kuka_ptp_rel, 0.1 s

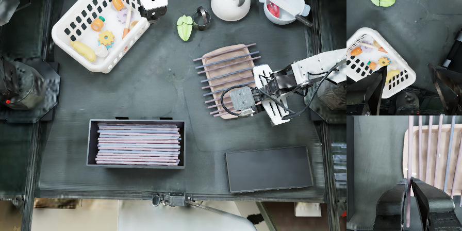R joints 12 -17 49 1 43 -5, -64 -208 78, -6 22 -97, 96 29 0, 3. L joints 16 16 -33 0 106 -1, 116 65 280, 1 0 -100, -96 -27 -1, 61. Camera -250 -8 838, 21 3 -98, 1 -100 -3

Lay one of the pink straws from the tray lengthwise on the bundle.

R: PTP_REL {A1 0.18, A2 -0.48, A3 -2.79, A4 0.40, A5 3.25, A6 1.16}
R: GRIP(0.0)
L: GRIP(61.3)
